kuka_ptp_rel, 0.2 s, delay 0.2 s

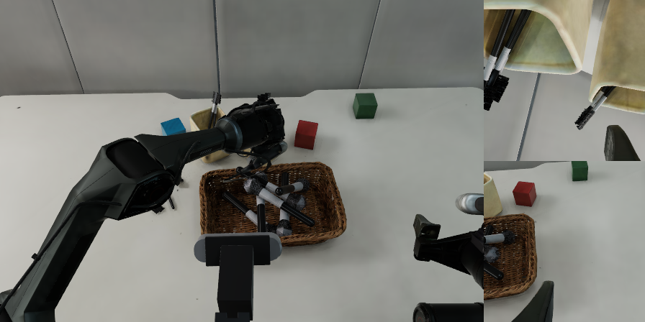R joints 0 -1 -30 -2 64 3, 108 -320 288, 86 -4 -51, -8 -100 -5, 101. L joints -50 137 -113 56 64 70, 467 4 158, 72 27 -64, -50 85 -19, 26. Camera -240 -1 834, 66 -2 -75, -3 -100 0

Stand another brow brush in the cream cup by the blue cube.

L: PTP_REL {A1 2.27, A2 -1.01, A3 1.16, A4 -4.88, A5 0.76, A6 -2.70}
L: GRIP(25.4)
